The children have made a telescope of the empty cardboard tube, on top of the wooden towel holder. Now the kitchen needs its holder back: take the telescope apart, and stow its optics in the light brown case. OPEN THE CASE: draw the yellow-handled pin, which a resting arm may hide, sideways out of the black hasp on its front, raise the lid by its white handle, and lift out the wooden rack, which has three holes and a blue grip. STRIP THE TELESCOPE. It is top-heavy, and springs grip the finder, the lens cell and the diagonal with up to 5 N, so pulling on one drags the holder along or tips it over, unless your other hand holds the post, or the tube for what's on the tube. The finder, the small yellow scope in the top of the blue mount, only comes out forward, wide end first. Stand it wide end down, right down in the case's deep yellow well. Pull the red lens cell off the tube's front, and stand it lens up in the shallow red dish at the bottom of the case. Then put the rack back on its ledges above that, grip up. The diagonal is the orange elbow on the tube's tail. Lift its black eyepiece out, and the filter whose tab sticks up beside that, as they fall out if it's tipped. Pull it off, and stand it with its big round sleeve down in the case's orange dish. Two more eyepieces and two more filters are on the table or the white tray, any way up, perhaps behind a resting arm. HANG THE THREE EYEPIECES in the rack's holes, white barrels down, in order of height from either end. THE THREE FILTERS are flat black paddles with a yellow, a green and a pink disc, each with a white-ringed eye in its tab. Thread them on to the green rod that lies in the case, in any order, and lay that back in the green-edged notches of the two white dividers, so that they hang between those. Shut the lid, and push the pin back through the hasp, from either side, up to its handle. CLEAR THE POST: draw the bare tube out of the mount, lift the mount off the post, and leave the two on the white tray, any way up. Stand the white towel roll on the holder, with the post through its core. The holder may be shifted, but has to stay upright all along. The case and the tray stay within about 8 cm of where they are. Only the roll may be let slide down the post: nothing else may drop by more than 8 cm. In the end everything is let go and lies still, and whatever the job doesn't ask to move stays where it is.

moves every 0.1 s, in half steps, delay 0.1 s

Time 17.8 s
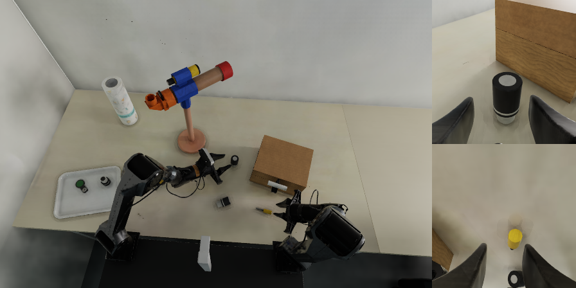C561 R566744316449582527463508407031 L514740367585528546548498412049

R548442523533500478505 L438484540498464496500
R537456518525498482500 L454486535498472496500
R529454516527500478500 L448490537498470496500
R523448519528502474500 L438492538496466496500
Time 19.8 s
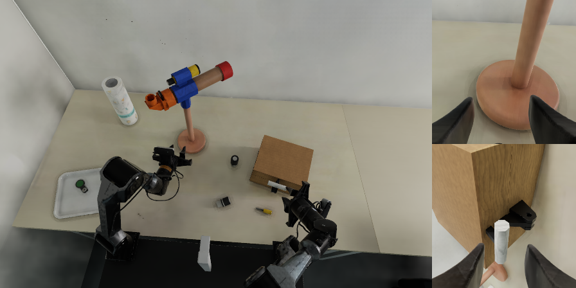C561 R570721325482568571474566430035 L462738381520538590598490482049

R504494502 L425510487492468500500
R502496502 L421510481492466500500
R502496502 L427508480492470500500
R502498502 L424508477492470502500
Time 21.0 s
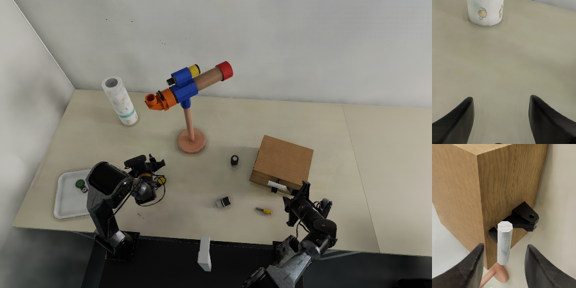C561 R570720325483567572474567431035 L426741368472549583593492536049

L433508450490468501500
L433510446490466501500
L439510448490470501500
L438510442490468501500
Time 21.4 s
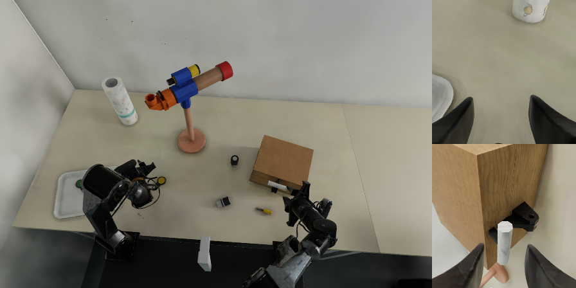C561 R570720325483567572474567431035 L415741360457552574585494553049

L438508438490468501500
L444508439490470501500
L446508443492470500500
L453510449494474500500
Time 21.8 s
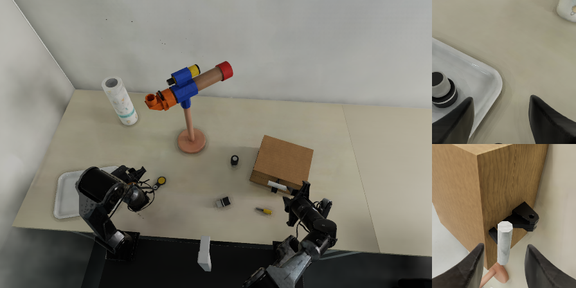C561 R570720325483567572474567431035 L406742351445555563574497567049

L459508456494476500500
L466508464496480500500
L474506472496484500500
L477508481496488500500
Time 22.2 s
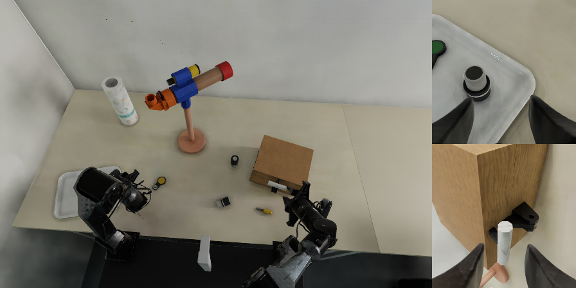C561 R570720325483567572474567431035 L400742345437556554565499576049

L479510487498490500500
L479512491498492500500
L482514495498492500500
L484514497498494500500
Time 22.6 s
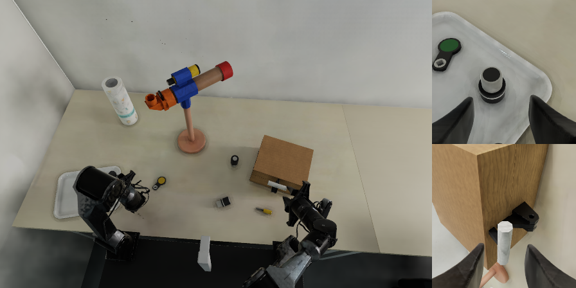C561 R570720325483567572474567431035 L396743343434556550559498581049

L484514497498494500500
L488512499
L494508500
L498506500
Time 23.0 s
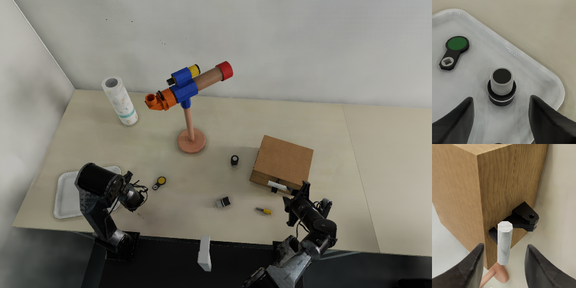C561 R570720325483567572474567431035 L393745342432557547556499583049

L498504500
L498504500
L498504502
hold
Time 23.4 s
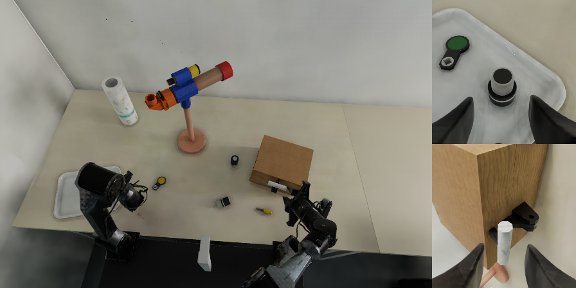C561 R570720325483567572474567431035 L393745342432557547556499583049

hold
hold
hold
hold
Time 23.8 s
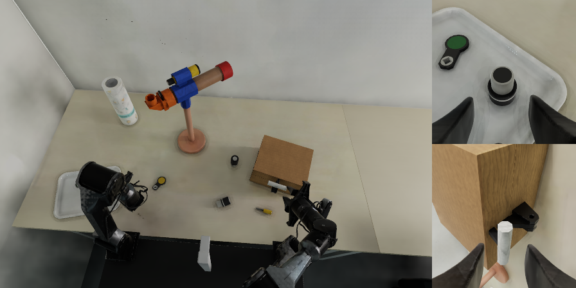C561 R570720325483567572474567431035 L393745342432557547557499582049

R497516516 L491508509
R496528528 L481516513
R496536532500504502500 L479518517
R497528520 L489510519
R497524516 L489508521
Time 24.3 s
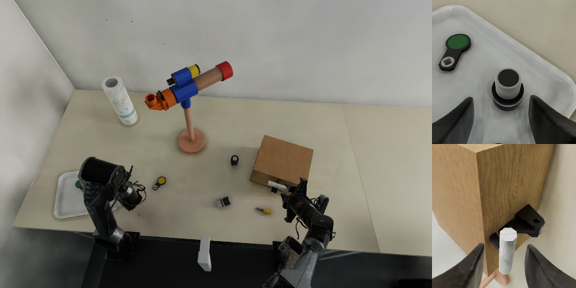C561 R570723329483567572474568431035 L390748342432557546556501583049

R495520512 L485508519
R495522512 L483510519
R497520510 L487510519
R496518506 L491506519
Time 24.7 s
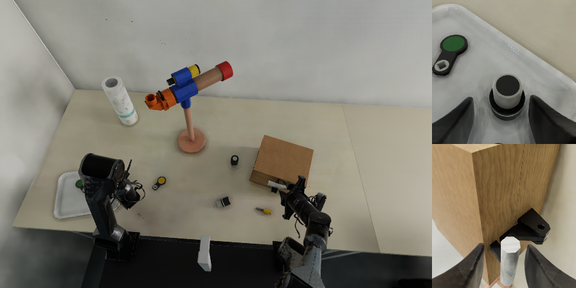C561 R569725332484567573473568432035 L388750344432558546557501582049

R496514500 L491506517
R496510496 L491506517
R496510494 L489506517
R496508494 L493504514
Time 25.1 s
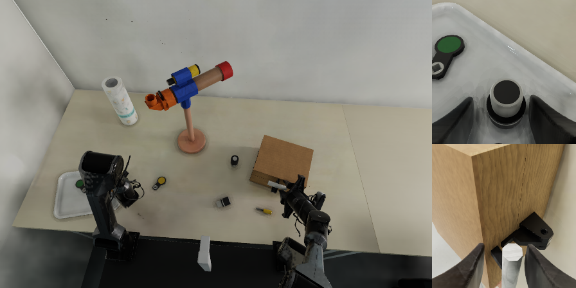C561 R569726334484566573473568432035 L386752346432558546557501582049

R496508494498498500491 L497500510
R498506496498500500491 L498498508
R498506496498500500495 L498496508
L500496506
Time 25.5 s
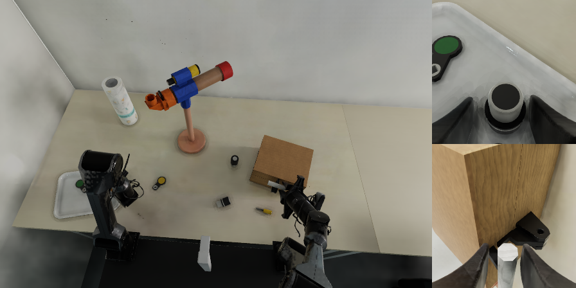C561 R569727333484567572473568432028 L385753347433558546557500582049

L500496506
L500498506
L500498504502500502493
L500498502502500502493
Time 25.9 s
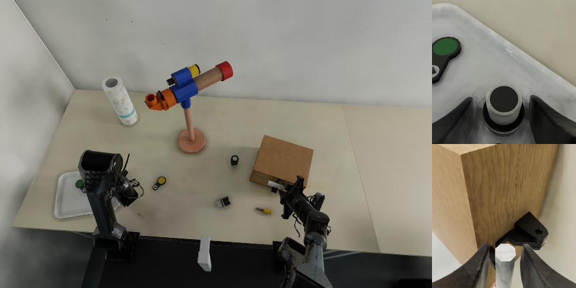C561 R569727333484567572473567431028 L385752347432557547557500582048

hold
hold
hold
hold
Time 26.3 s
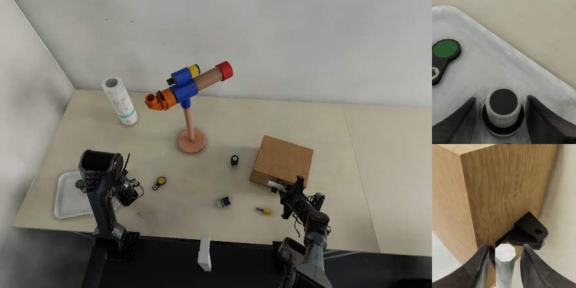C561 R569727333484567572473567431028 L385752347432556547557500582043

hold
hold
R500500500500500498473
R500500500500500498473
R500500500500500500485
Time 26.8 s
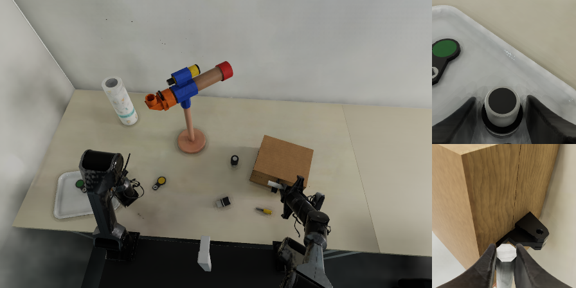C561 R569727333484567572473568431016 L385752348432556547557500582043

R500500500500500500485
R500500500500500500485
L500500500500500500460
L500500500500500500460
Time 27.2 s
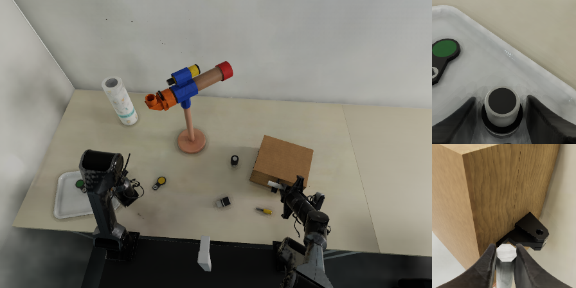C561 R569727333485567572473568431016 L385752348432556547557500582038

L500500500500500500468
L500500500500500500468
L500500500500500500468
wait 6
R502476506
R505452514
R510426525 L500474500500500496490
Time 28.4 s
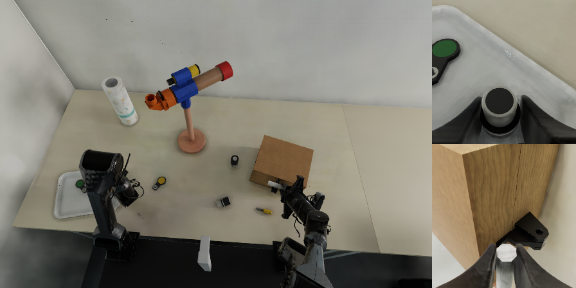C561 R569727333484568571473567430016 L385752348432556547557500582033

R512408535 L500446502
R517402547 L504452508501500482490
R519402553506502500490 L505472510500500470490
R517426543506502500490 L507492510500500470490
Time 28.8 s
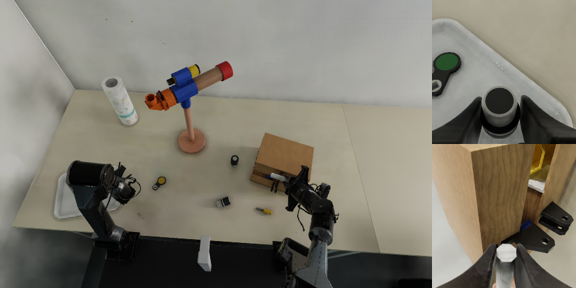C561 R570715338483569570473565429016 L385745348434559548556495583033

R517434545 L511494517502504468490
R519436551 L514490525504508464490
R519444545 L511488523504510470490
R521446551 L516482525506512470490
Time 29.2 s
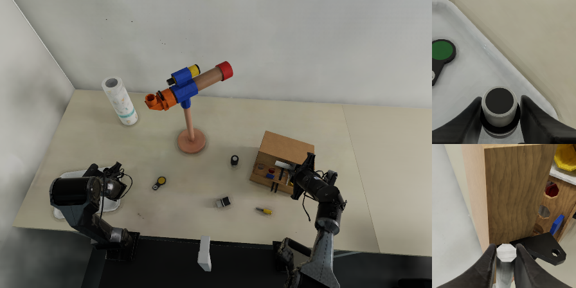C561 R573704345483568571474567430016 L386744350446569548552483584033

R522448559 L518474525506514468490
R519456551 L517476523506514472490
R522460557 L534478530504516470490
R526466563500502500490 L546482537502516466490
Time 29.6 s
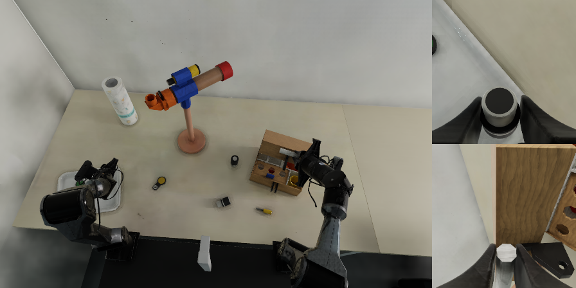C561 R576696353483568572474567431016 L388742353460576552552471581033

R521472553 L542484533502512472490
R521480553 L552490535500512472490
R521486553 L565498540498510472490
R524484557 L573502544498510470490
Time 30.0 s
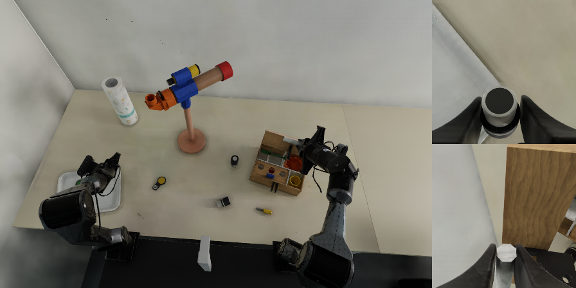C561 R579691362484567572474568431016 L395741358476580554550462578033

R524490559 L583508541494510468490
R524492561 L588510537492510466490
R524496561498502502490 L588510535490510467490
R524500561 L592508530488510467490
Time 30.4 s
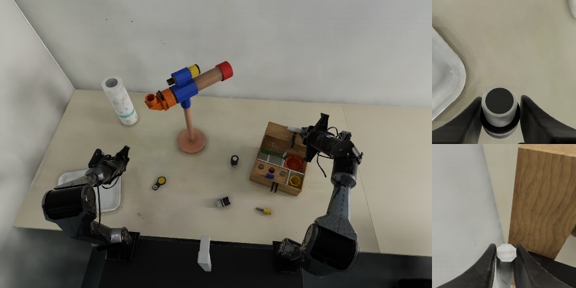C561 R583688372484567573474568432016 L408742365492584553546456577033

R524502561 L594508524486510469490
R524506561 L593506520486510471490
R524510561498500502490 L593506514484510471490
R522514559 L595506510482512471490
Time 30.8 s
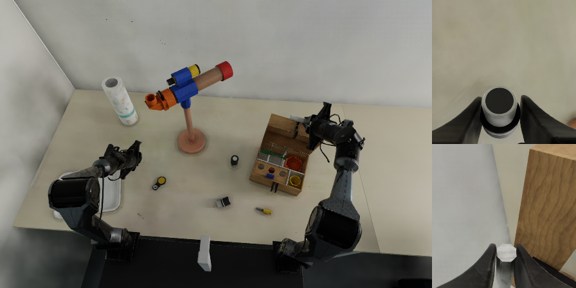C561 R587687383484566573474569432016 L422744370508587548541453578033

R522514559 L597504508480512471490
R520520559 L598504502478510473490
R520522559 L598502496478510473490
R520524557 L596502492476510475490
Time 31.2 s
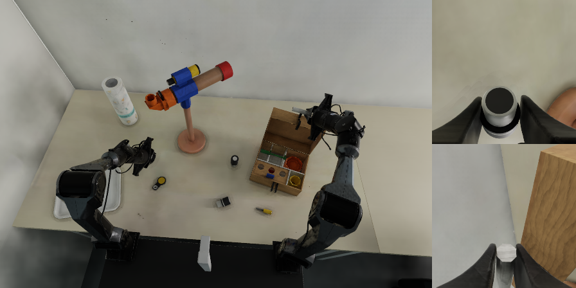C561 R591689393484566573474569432016 L437745372523589539537455581033

R517524551 L595502486475512478490
R515526545 L597500482473510478490
R512524539 L593500478473512478490
R512522533 L590498472473512480490
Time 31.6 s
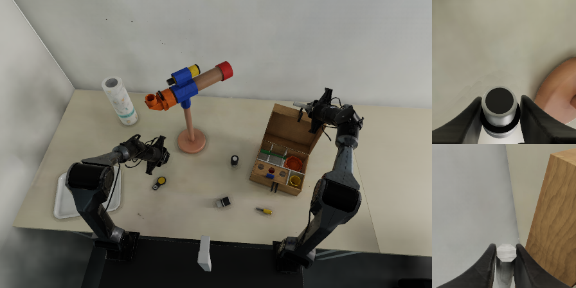C561 R594693402484566573474568432016 L452746372535590527535461585033

R510520527 L590496466471512482490
R507518524 L588494465469512484490
R503512514 L588494461467512484490
R500508506 L585494455467512486490
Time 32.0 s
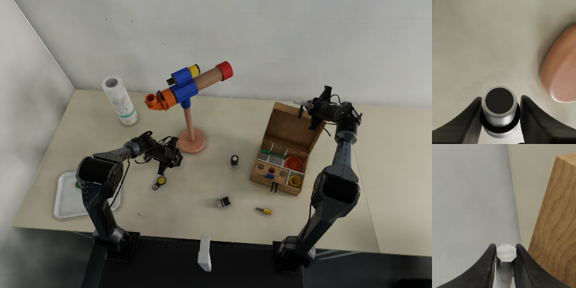C561 R596695406484567573474568432016 L466746368545589511535471589033

R498504502 L579494453467512488490
R498504500 L577492447467512490490
R498504500 L571490448467512492490
L563490448470512494490
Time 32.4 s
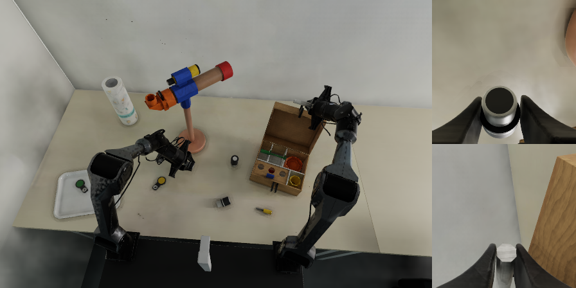C561 R596696407484567573474568432016 L479747362550586495538483591033

L546490459476510495490
L532502466482510497490
L524510472484508497490
L520514475486508499490
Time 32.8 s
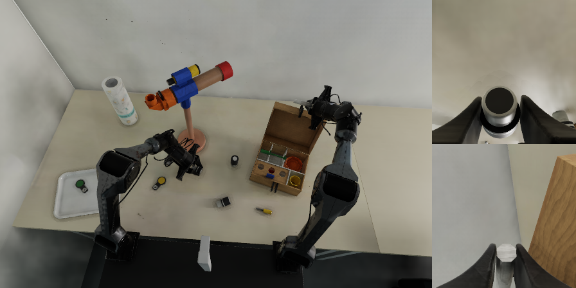C561 R596696407483567572474568431016 L487748357551584483541493591033

L519510479488506497490
L517506481490506497490
L511500485492504497490
L507500488494506496490
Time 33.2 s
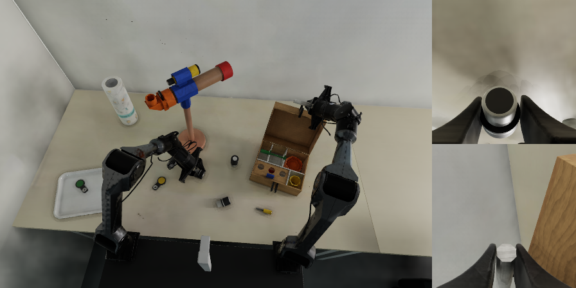C561 R596696407484567572474568431016 L489751355550584479542498591033

L505502490496506496490
L505506490496506496490
L505506492498504496490
L503500492
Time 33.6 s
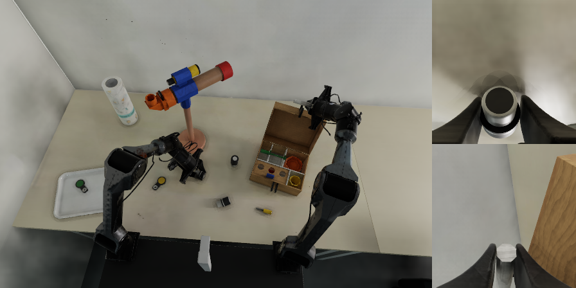C561 R596696407484567572474568431016 L489753354551583477542499591033

L502500492
L500500492
L500500492
L500500492
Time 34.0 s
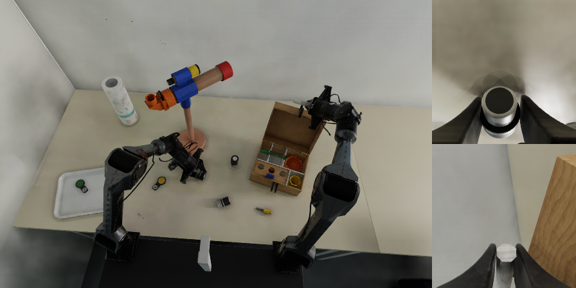C561 R596696407484567572474568431016 L490753354552583478542498591033

L500500492
L500500492
L500500492
L500500494
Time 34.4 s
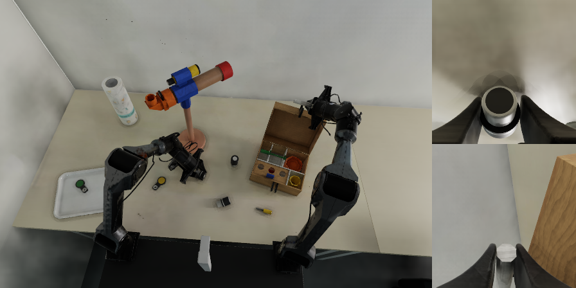C561 R596696407484567572474568431016 L490753354552583477543498590033

L500500494
L500500494
L500500494
L500500494
L500500494
L500500496
hold
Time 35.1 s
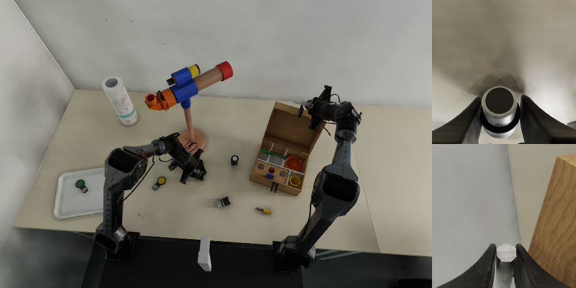C561 R596696407484567572474568431016 L490753354552582477543498590033

hold
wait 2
R500500500500502500518 L500500500500502502518
R500500500500502500518 L500500500500500502518
R500500500502500498514 L500500502500500500514
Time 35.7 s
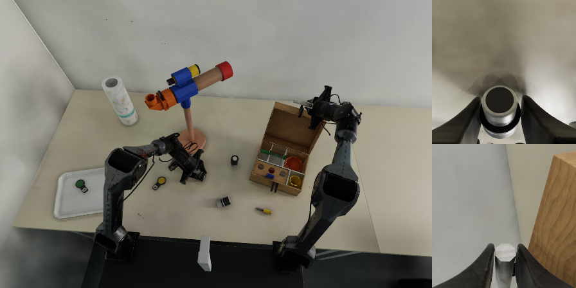C561 R596697407483568572471566431025 L490753353551582476544499590042

R502488502505494490500 L498498506
R502490502505494490500 L498498506
R502490502503496492500 L498496506
R502490502504498494500 L500496506
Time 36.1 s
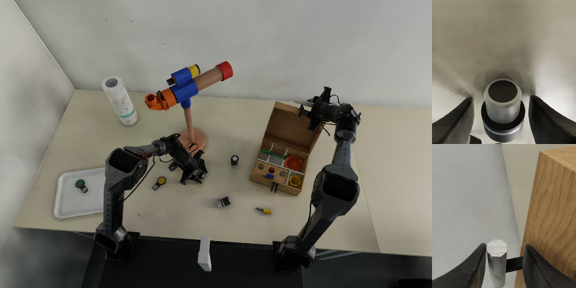C561 R596698407483568571471566430032 L490753352551582475544499590049

R502490502 L500498504
R502490502 L500498504
R502492502 L500498504
R502492502 L500498504
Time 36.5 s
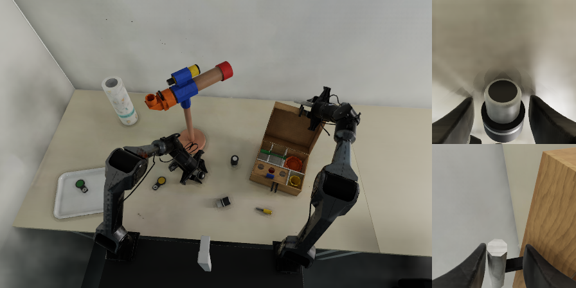C561 R596698407483568571473566430032 L490753352551582475544499590049

R502494502 L500498504
R500494500
R500496500
hold
